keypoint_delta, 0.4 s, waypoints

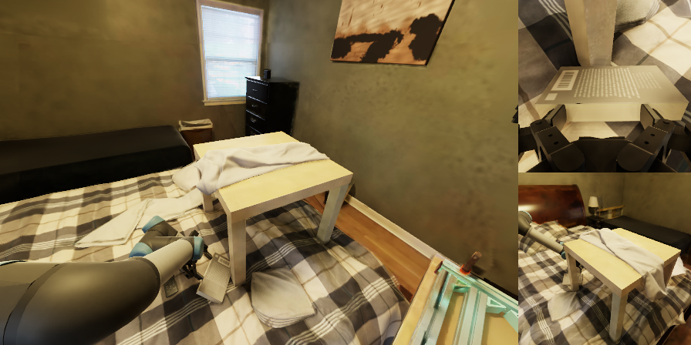R -183 776 495, 69 71 -14, -19 -1 -98, 85. Camera 793, 3 51 86, 100 -5 0

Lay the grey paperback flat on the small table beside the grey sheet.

R567450487475521505475522505
